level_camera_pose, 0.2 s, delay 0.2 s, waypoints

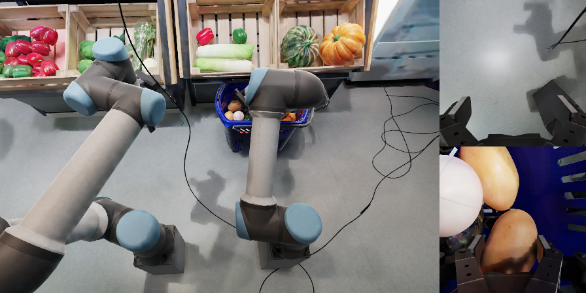R 83 1034 950, -43 87 25, -67 -49 55, 54. L -270 652 520, 0 100 0, 79 0 -62, 85. Camera 1271, -1 84 54, 100 1 0
R521759487457587525433451555054 L433663380500600500579500438085

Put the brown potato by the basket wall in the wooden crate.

R527743484457587525433451555014
